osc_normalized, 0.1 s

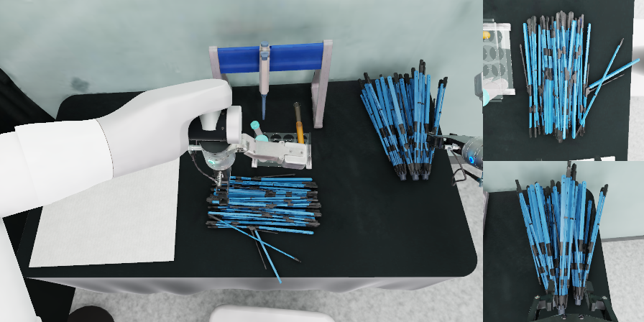R 531 -396 182, 64 -2 -77, -5 -100 -2, 40. L 416 95 194, 0 5 -100, -100 1 0, 69. Camera 152 -11 876, 42 10 -90, 3 -100 -9

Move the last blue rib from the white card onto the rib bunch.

done
